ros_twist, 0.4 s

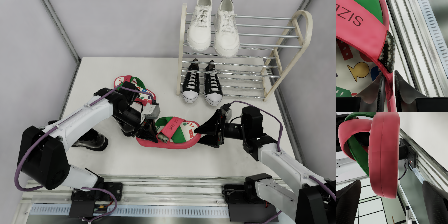R 189 -99 173, 26 92 -28, -11 -26 -96, 73. L 168 66 183, -35 -84 -41, -93 27 25, 8. Camera -119 15 861, 51 1 -86, 2 -100 -1

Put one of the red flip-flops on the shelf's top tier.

right_twist: {linear: {x: 0.005, y: 0.026, z: -0.008}, angular: {x: 0.00, y: 0.00, z: 0.00}}
right_gripper: {position: 0.031}
left_twist: {linear: {x: 0.000, y: 0.000, z: 0.000}, angular: {x: 0.00, y: 0.00, z: 0.00}}
left_gripper: {position: 0.000}
